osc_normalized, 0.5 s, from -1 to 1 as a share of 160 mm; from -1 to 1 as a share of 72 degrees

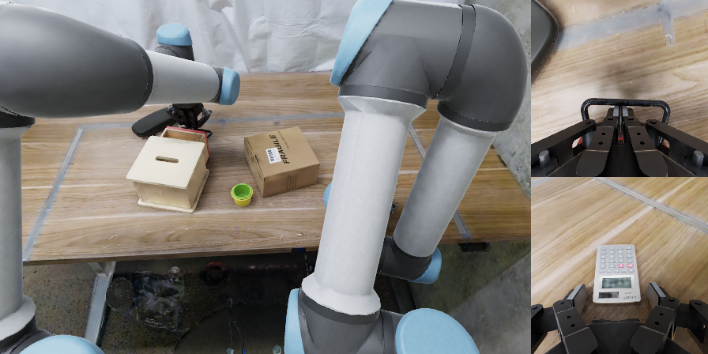R 430 -336 18, 52 -52 -68, -71 -71 0, 70. L 669 143 53, -1 0 -100, -25 -97 0, 1. Camera -109 -6 736, 65 -5 -76, -7 -100 1

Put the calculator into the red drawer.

[0.000, 0.001, 0.000, 0.000, 0.000, 0.000, -0.65, 0.178, -0.047, 0.001, 0.000, 0.000, 0.000, 0.99]
